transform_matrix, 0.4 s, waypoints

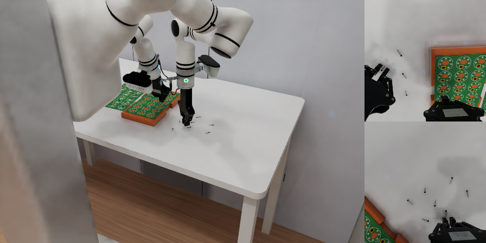R 300 -160 27, 0 0 -100, -65 -76 0, 10. L 367 -30 49, 42 0 -91, -1 100 0, 1. Camera -561 -571 642, 75 37 -54, 44 -90 0
right matrix: 0.761 -0.648 0.000 0.300 -0.648 -0.761 -0.002 -0.160 0.001 0.001 -1.000 0.027; gripper: 0.010
left matrix: -0.908 -0.006 0.420 0.367 -0.004 1.000 0.005 -0.030 -0.420 0.003 -0.908 0.049; gripper: 0.001

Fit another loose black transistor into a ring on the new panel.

right matrix: 0.737 -0.676 -0.003 0.299 -0.676 -0.737 -0.004 -0.161 0.000 0.005 -1.000 0.014; gripper: 0.009
left matrix: -0.908 -0.004 0.420 0.368 -0.003 1.000 0.004 -0.030 -0.420 0.002 -0.908 0.045; gripper: 0.000
